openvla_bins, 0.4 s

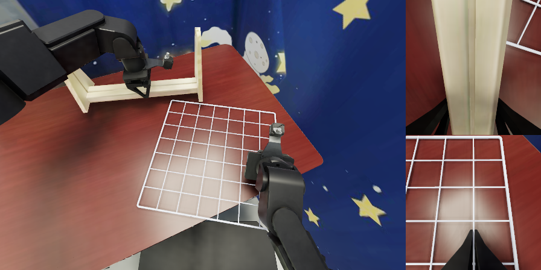R 161 63 501, 10 -17 98, 99 14 -8, 2. L -184 -149 581, 4 50 86, 12 85 -51, 52. Base. Camera 476, 0 -51 -86

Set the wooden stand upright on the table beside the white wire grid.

128 128 128 128 128 128 0 174 114 136 128 135 133 29 128 128 128
